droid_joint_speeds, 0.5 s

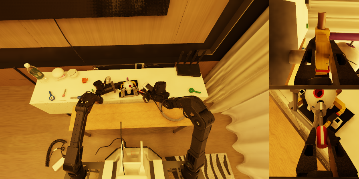R joints 30 96 -61 -23 13 -24, 424 -62 169, 52 67 -53, 79 -61 0, 15. L joints -12 136 -89 -65 -57 -78, 539 79 79, 38 -93 0, 0 0 100, 18. Camera 34 -14 982, 45 0 -89, -1 -100 0

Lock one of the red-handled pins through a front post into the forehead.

[0.05, 0.15, -0.22, 0.10, -0.05, 0.01, 1.00, -0.02, -0.01, 0.01, 0.01, 0.00, 0.01, 1.00]
